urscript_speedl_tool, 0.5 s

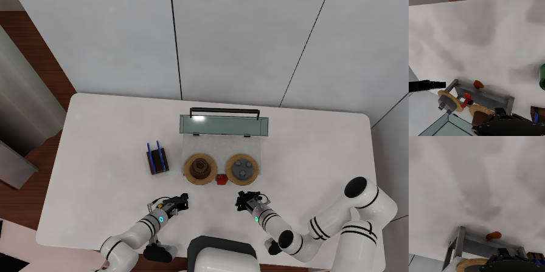R 132 1178 293, -30 76 57, -88 1 -47, 0. L -54 1155 280, 48 65 60, -86 49 16, 0. Camera 1284, 1 92 39, 100 -1 0

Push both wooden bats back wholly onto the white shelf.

speedl(in_tool([-0.001, 0.000, 0.000, 0.00, 0.00, 0.00]), a=5) # right
rq_move(255) # right
speedl(in_tool([0.026, -0.041, 0.080, -0.07, 0.15, 1.24]), a=5) # left
rq_move(255) # left
